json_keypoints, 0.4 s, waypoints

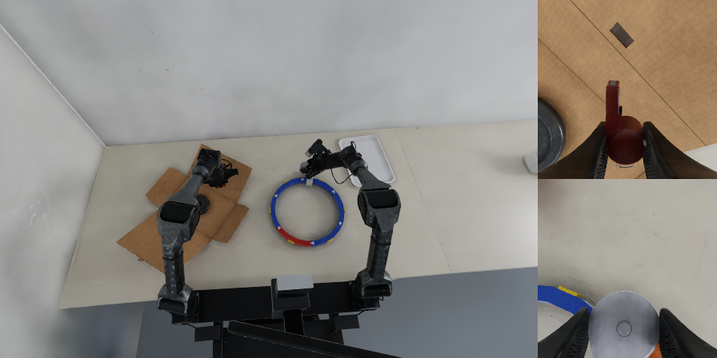R 490 -170 98, 34 55 -76, 75 -64 -13, 49. L 443 190 78, 9 1 -100, 22 -98 1, 24. Camera -99 27 1070, 49 -3 -87, -7 -100 0
{"right": {"points": [449.9, -236.7, 190.0, 464.0, -148.1, 103.0, 516.5, -192.8, 93.8]}, "left": {"points": [432.8, 189.5, 198.0, 447.8, 169.1, 78.7, 438.4, 211.9, 78.2]}}

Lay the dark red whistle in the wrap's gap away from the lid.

{"right": {"points": [441.9, -191.9, 191.7, 451.6, -99.0, 111.4, 498.3, -127.5, 103.2]}, "left": {"points": [435.2, 222.5, 190.8, 449.5, 213.5, 71.3, 439.9, 237.1, 71.1]}}
